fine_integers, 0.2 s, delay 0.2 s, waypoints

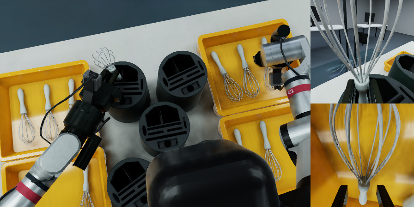R 465 -455 37, 23 -24 -94, 15 97 -21, 40. L 462 100 249, 78 -61 -14, -61 -79 9, 16. Camera 146 41 1097, 23 -5 -97, -21 -98 0
46511,-45490,3704,1771,28733,-3289,3951,46246,10000,24910,19742,-5827,16689,1566

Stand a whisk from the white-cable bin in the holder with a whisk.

46618,-45482,2988,1619,28720,-3264,2618,46276,10000,24538,19732,-5696,16693,1892
